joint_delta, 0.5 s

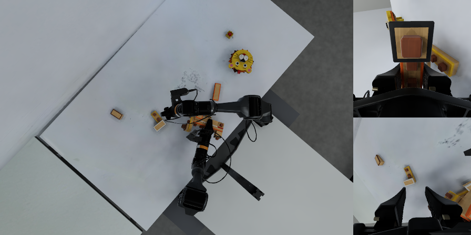R joints 42 112 -107 -2 68 78, 355 18 158, 21 27 -94, -52 -78 -34, 47. L joints -65 102 -27 -1 -53 -77, 184 -73 77, 41 -86 -31, 2 35 -94, 31. Camera 284 52 1340, 3 -3 -100, -75 -66 0

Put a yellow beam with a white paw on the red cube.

R522620380432515389501 L500502502497497499469
